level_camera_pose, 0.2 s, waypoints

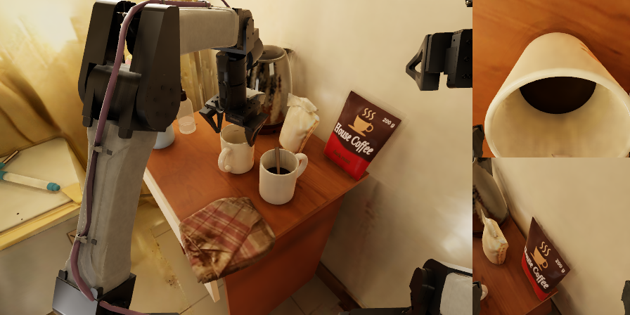R 301 195 385, -2 53 85, 100 1 2, 89. L -17 410 504, 0 100 0, 84 0 -54, 89. Camera 510, -2 69 72, 100 3 0
R575549346498553585600501502089 L496603376500600500584500446089

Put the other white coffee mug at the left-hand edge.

R575549346498553585600501502090 L497606377500600499584499446090
